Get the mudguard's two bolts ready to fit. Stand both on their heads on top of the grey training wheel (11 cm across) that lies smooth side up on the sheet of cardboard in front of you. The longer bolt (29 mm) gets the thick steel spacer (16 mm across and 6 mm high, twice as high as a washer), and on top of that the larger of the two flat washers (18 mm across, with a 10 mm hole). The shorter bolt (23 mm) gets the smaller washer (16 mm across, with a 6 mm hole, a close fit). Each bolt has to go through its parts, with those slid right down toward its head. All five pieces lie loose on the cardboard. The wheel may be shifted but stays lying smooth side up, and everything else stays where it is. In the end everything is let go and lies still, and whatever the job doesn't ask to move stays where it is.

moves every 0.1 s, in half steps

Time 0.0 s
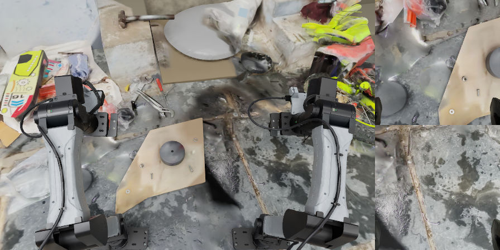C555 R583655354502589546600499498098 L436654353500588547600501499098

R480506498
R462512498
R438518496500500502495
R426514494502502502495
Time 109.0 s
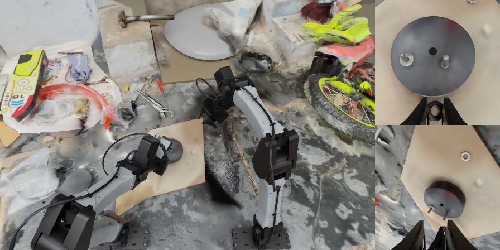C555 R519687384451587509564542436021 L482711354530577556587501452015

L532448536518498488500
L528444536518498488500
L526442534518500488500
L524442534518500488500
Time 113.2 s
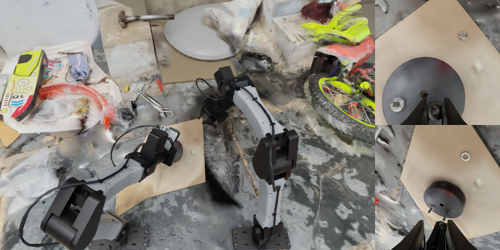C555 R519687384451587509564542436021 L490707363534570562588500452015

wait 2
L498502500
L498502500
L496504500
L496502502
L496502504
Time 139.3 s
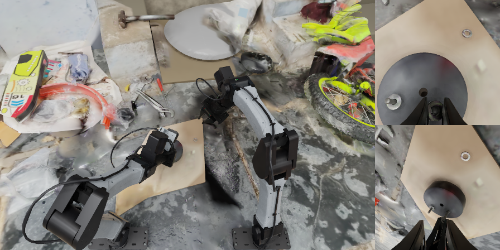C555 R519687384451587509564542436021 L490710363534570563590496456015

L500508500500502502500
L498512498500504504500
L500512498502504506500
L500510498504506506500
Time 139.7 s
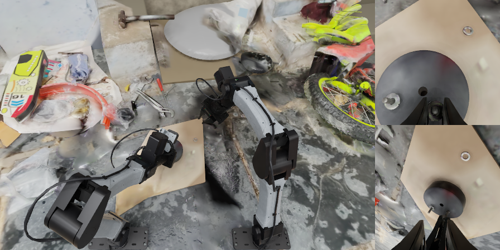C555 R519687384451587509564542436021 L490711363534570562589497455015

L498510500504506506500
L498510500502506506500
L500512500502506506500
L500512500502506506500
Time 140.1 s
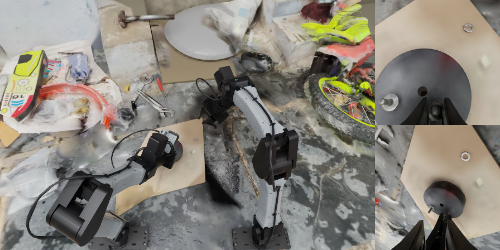C555 R519687384451587509564542436021 L490713363534570563589498454015

L500512500502504504500
L500510500
L500510500
L500508500
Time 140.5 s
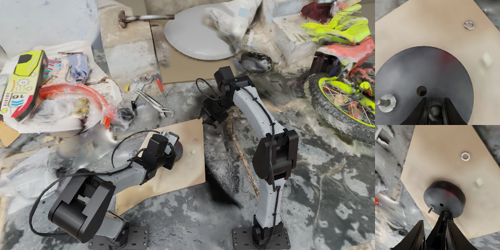C555 R519687384451587509564542436021 L490715363534570563588499453015

L500504500
hold
hold
hold
L500500500500502504514
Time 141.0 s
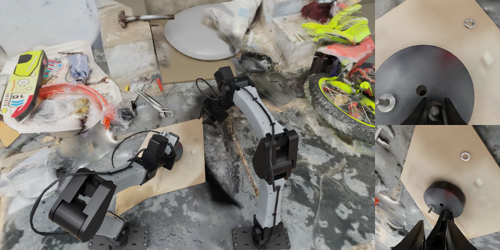C555 R519687384451587509564542436021 L490715363534570563588499453015

hold
L500498500500502502495
L500498500500502502492
L500498500500500500494
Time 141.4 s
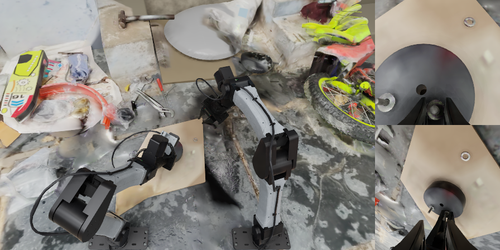C555 R519687384451587509564542436021 L490716363534571562588500452018

hold
L500496502
L500496502
L500496502
L502496502
L502496502
hold
L500496502
L500496502
L502496502
L502496502
L500496502
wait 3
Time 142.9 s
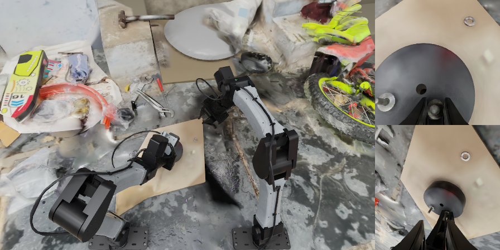C555 R519687384451587509564542436021 L490716363534571562588500452017

L502498502500500500513
L502496502502500500513
L502496502502500500506
L500496502
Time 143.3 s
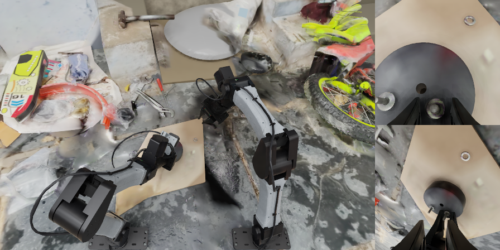C555 R519687384451587509564542436021 L490716363533571562588500452029

L500496502
L500496502
L500496502
L500496502
L500496502
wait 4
R516490498506498498500 L502482502
R532482496510494494500 L502464502
R554468492518490490500 L510450508500492498500
R572454488526486484500 L518448514500484498500
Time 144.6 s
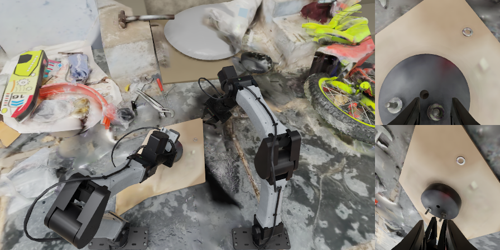C555 R524685384453588511566543438021 L491709364533570563589501453029

R580444486534482482500 L536462526498472498500
R582444485534480480500 L544476536498460498500
R580452484532478478500 L548500546496450500508
R578458484530478476500 L542522546494444502508
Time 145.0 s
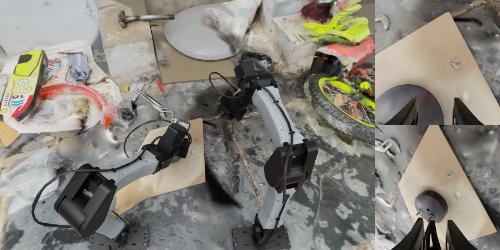C555 R535677383457588521572547449021 L500702369526569568593499464033

R566466486526480478500 L538532548494440502507
R556470486522482482500 L538534548496440500500
R536484488514488486500 L536540548498440500500
R522494488508490490500 L532546542500444500500
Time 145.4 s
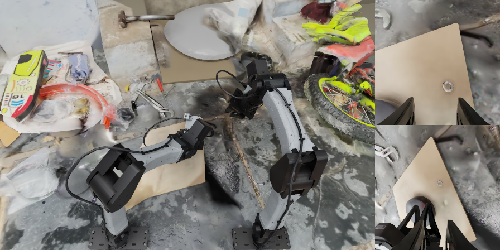C555 R543672382462588528579547459021 L510705377508571570599500489039

R510498490504494494500 L518542530500454500500
R508498490502496496500 L508544520500462502500
R508496490 L504542516500466502500
R508496492 L504546512500470502500
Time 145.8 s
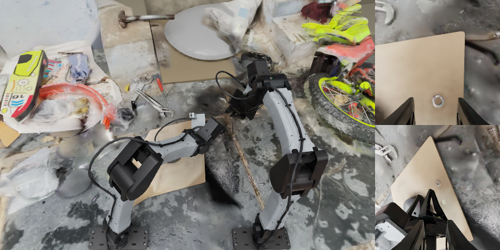C555 R544672382463589528580546461021 L515709382495571571600498509039

R508496492 L502548506498476504500
R504498496 L498542502498480504500
L496540500498484506500
L496542498498486506500
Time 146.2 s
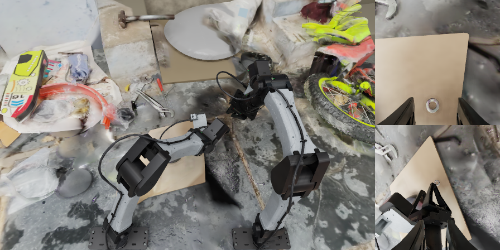C555 R544671381463588529581546463021 L516712384488570570598497519039

L494546498498488508500
L494548496496488508500
L492546494496490508500
L492538494496492508500
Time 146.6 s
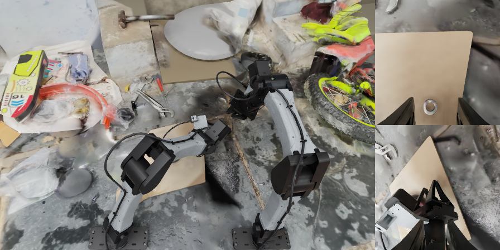C555 R544671381463589529581546463021 L517715385485570570597496524039

L492532494496494508500
L492530494496496508500
L492530494496498508500
L492532492494498508500
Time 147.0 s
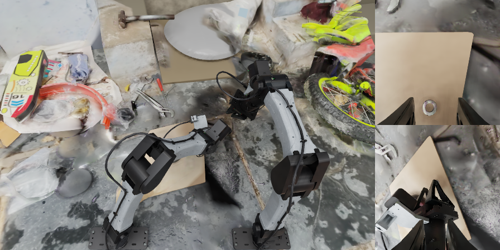C555 R544671381463589529581546463021 L517714385485570570597496525039

L492532492494498510500
L492528492496498508500
L496514496
L496504498
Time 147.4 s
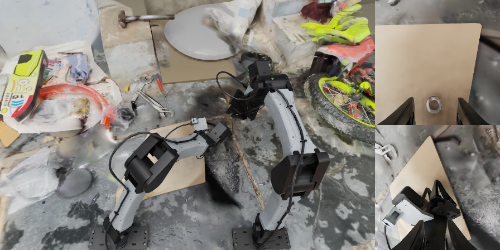C555 R544671381463589529581546463021 L516718384482571568597500526039

hold
hold
hold
L498504498
L498504498
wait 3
L498504498
L496518500
L496534500
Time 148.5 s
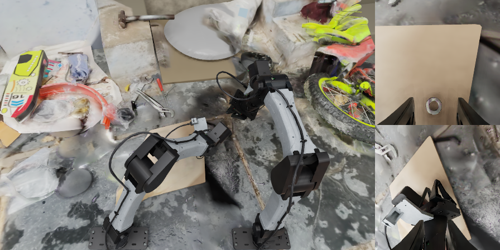C555 R544671381463589529581546463021 L516719384482570569597499526039

L494540500
L492536498
L494524498
L496516500
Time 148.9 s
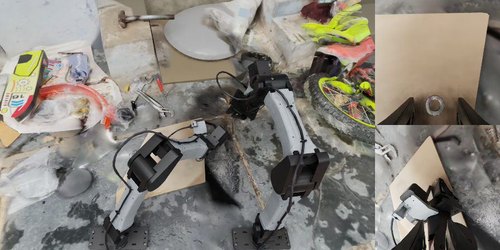C555 R544671381463589529581546463021 L516724384482570569597500526039

L496514500
L496514500
L496512500
L496512500
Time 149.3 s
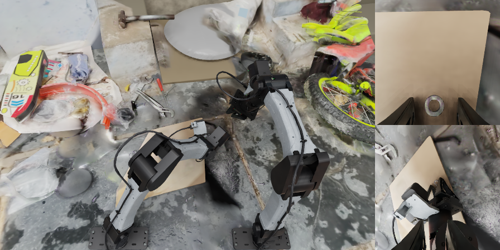C555 R544671381463589529581546463021 L516725384482570569597500526039

L496512500
L496514500
L494514500
L494514498
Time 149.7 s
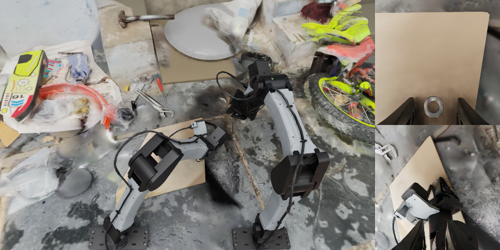C555 R544671381463589529581546463021 L516725384482570569596499526039

L494514498
L494514498
L496514498
L496514496496502502495
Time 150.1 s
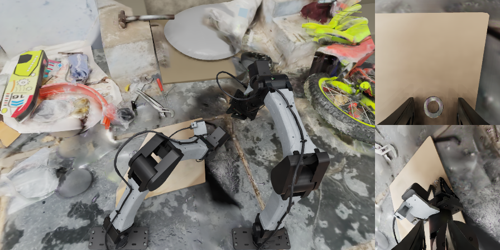C555 R544671381463589529581546463021 L516725384481569570596499526038

L498514496496502500495
L500514496496502500492
L502512496494502498492
L504512498494502498492
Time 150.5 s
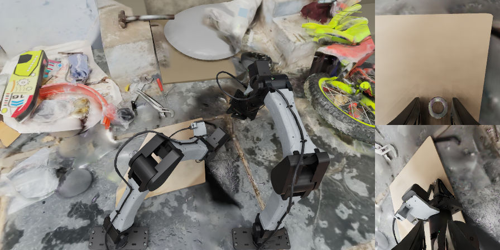C555 R544671381463589529581546463021 L515725384479568570596501527028

L506512498494502496492
L506510498494504496492
L508510498494504496492
L508512496494504496492
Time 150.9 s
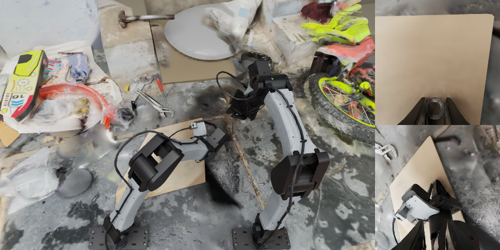C555 R544671381463589529581546463021 L515725384479568571596502527018

L508510496494504496492
L508510496494504494493
L508510496494504494495
L508510496494504496495
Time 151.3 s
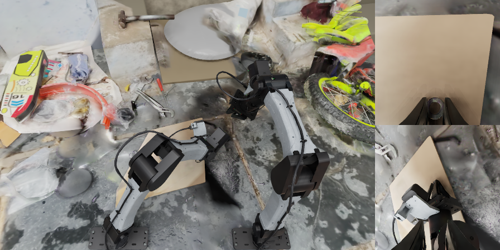C555 R544671381463589529581546463021 L515725384479568571596502527017

L506492496494504496506
L506472494494504494500
L498444486494506494500
L490418480494508494500
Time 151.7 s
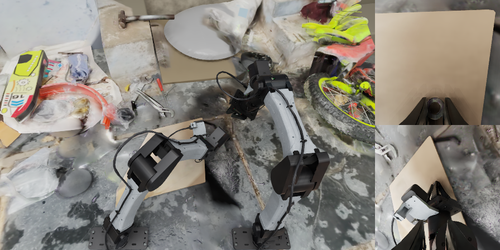C555 R544671381463589529581546463021 L514724382480571567597503525017

L474390468500512494500
L460364464508512494500
L448362464512514494500
L444376464516512496500
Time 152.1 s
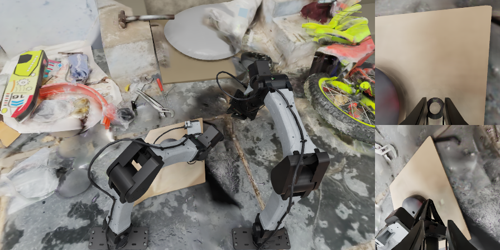C555 R544671381463589529581546463021 L509713374488575565599501517017

L444404466514510500500
L442424462514512500500
L442434462514512500500
L444436466514510500500
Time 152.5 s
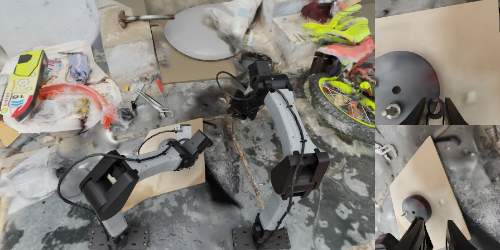C555 R544671381463589529581546463021 L500708365493575565600501509017

L456444474516508498500
L462454482516506498500
L466462486514504500500
L470462492514502500500
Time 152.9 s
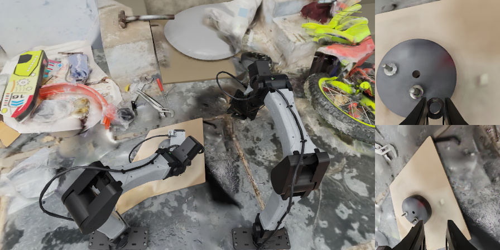C555 R544671381463589529581546463021 L495708360496575566600501504017

L476458498516500498500
L480460504516498498500
L480464506516498498500
L480468506516498498500
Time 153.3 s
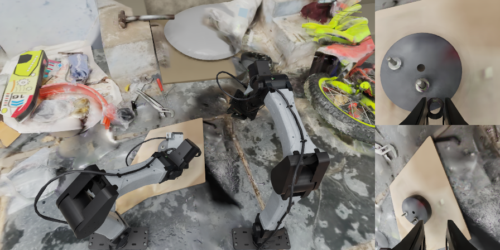C555 R544671381463589529581546463021 L493709358498575566600502501017

L480468504516498498500
L482466506516496498500
L486460508514496498500
L488456512514494496500
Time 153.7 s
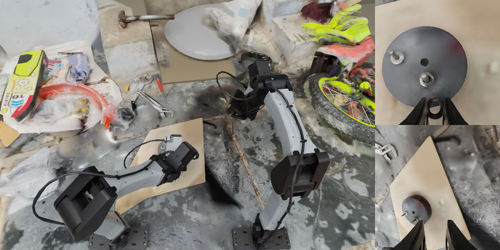C555 R544671381463589529581546463021 L492711356499575566600502500017

L490454514516494496500
L488456514516494498500
L488456514516494498500
L488456514516494498500
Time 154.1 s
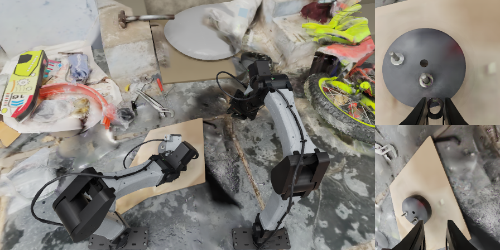C555 R544671381463589529581546463021 L492709356500574567600500500017

L488462512514494498500
L490476510510496500500
L494486506506496502500
L496494504
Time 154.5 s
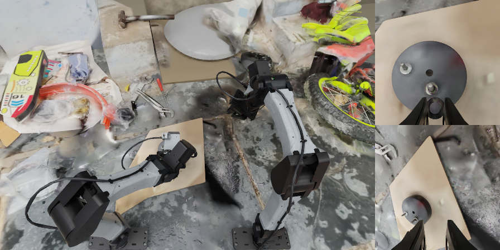C555 R544671381463589529581546463021 L491705358499571570600500502017

L500496502
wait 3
L504498500
L504498500
L504498500
hold
L504498500
L504498500
L502496508
L500492514
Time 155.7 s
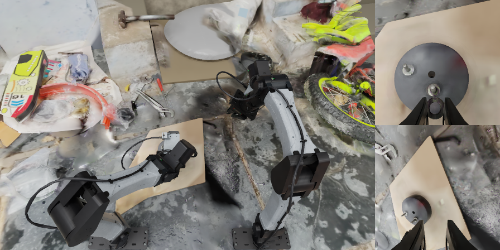C555 R544671381463589529581546463021 L490705358498570571600500503017

L498496518
L494502522
L496508516
L502512516
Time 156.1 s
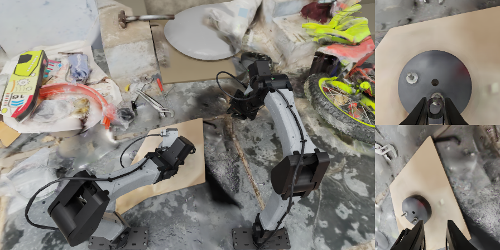C555 R544671381463589529581546463021 L489704361497570571600500504017

L502514516
L502512514
L502514510
L504516510
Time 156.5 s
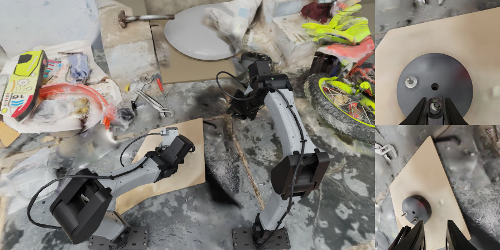C555 R544671381463589529581546463021 L489705362497570572600500504017

L502518508
L500520504
L500518502
L498518500
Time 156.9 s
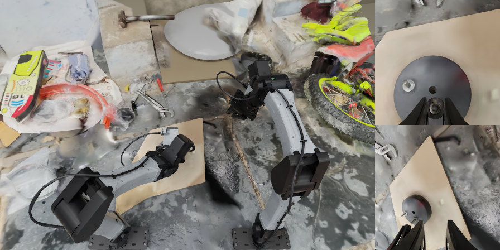C555 R544671381463589529581546463021 L490705363498569572600500504017

L498518498
L498518498
L498518500
L498516498
L496514496
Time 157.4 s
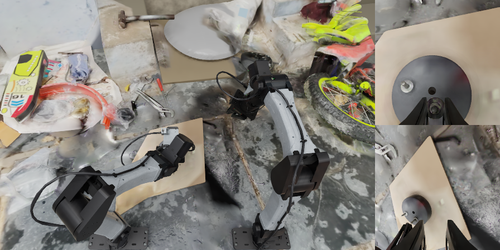C555 R544671381463589529581546463021 L490706364498570572600499503017

L496510496
L496510496
L498506496
L498504498
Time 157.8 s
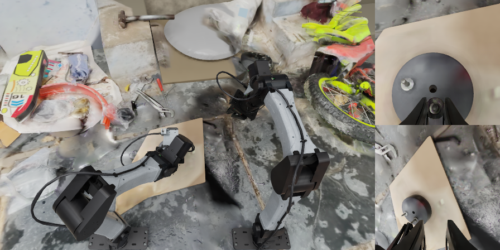C555 R544671381463589529581546463021 L489707363498571571600500503017

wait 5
L500500500
L502502500
hold
L500504500
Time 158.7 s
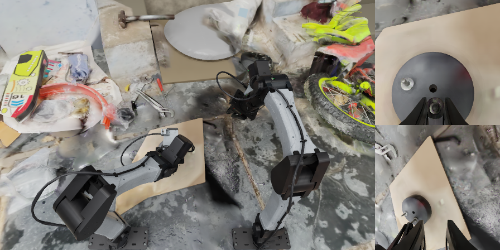C555 R544671381463589529581546463021 L489707363498571571600500503017

hold
hold
L500504500
hold
